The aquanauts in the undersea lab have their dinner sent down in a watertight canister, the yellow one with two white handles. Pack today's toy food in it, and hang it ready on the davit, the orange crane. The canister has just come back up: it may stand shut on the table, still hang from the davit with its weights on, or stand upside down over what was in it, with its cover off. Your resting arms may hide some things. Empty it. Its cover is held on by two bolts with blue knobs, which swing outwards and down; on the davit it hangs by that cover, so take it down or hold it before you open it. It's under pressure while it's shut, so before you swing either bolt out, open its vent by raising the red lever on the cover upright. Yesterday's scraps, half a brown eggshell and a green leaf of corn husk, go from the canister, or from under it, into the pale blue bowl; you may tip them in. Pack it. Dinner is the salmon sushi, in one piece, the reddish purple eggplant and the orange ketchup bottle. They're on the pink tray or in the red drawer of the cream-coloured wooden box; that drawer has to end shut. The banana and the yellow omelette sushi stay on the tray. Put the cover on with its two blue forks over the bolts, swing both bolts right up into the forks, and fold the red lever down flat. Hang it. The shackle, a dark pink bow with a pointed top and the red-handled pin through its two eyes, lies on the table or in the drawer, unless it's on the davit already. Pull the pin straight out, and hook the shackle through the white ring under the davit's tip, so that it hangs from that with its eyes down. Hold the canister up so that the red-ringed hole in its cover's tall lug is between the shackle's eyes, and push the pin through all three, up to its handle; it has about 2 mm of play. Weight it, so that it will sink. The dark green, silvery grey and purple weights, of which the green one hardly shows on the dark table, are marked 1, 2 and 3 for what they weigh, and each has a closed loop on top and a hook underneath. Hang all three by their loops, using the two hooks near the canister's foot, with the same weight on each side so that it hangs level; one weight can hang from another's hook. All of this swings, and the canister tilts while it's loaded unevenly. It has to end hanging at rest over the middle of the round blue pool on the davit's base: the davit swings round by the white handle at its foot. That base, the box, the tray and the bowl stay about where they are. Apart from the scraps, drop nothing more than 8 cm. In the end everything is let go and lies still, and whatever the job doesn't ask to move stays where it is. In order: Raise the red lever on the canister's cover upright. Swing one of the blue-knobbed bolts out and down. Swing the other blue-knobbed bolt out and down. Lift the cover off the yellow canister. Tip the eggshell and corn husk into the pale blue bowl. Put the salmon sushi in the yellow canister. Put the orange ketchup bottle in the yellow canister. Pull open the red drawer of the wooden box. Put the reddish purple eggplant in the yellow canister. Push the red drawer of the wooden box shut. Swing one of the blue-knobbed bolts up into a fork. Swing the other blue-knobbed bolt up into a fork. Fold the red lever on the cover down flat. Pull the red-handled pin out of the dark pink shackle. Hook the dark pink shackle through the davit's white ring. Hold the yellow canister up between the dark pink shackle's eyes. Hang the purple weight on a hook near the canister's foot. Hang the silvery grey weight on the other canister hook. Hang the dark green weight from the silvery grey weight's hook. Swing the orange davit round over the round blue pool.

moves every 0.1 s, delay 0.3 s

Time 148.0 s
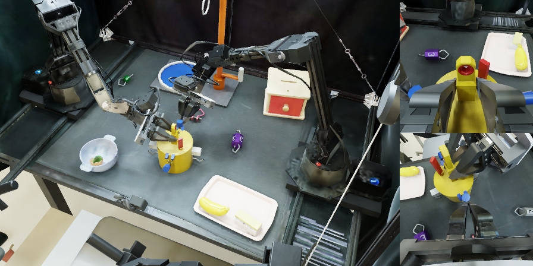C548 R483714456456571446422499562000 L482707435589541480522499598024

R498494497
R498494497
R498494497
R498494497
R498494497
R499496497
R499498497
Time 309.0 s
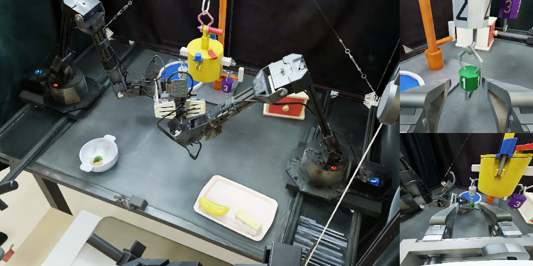C548 R481688471490508599600500510050 L487716498597517517483501598043

L504489495500501496500
L505488495500501496500
L504488495500501496500
L504488496500500496500
L504489495500501496500
L504489496500500496500
R513497493497498499492 L493487494500500496500
R527495486494495498492 L481485491499501496500
R546490475489491498495 L471482487499501497500
R559489466486487498500 L467480486499501497500
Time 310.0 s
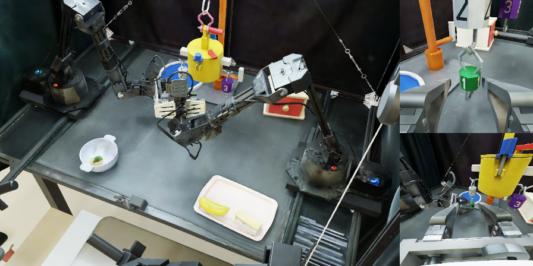C548 R482688470490508599600499510049 L487716498597517518482501598043

R569490470483484496500 L466474481499500499500
R574492479482482494500 L467468475499500500500
R575496498482480492500 L469466470499501503500
R575499511482479491500 L470466469498501504500
R573502527483478491500 L474470473497500504500
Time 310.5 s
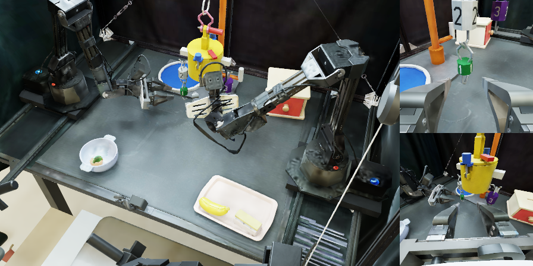C548 R501683461477524594597500523043 L475713495597518517482501598043

R563509529483482490500 L479473476497499504500
R542504523489487496500 L489481484497499502500
R524510514488491497500 L497486490497500499500
R512513512489491498500 L501491495498500498500
R506504519493493502500 L502491495
